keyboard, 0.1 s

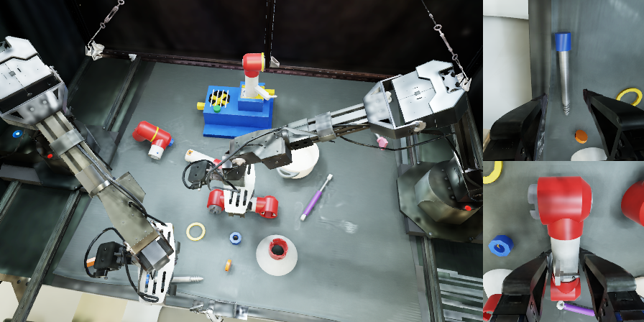R -7 751 360, 0 100 0, 15 0 99, 34. L -161 734 181, -2 100 -1, -1 1 100, 47. Camera 777, -1 84 54, 100 2 0

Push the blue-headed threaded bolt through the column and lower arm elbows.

R> x34 L> f2 w1 x7
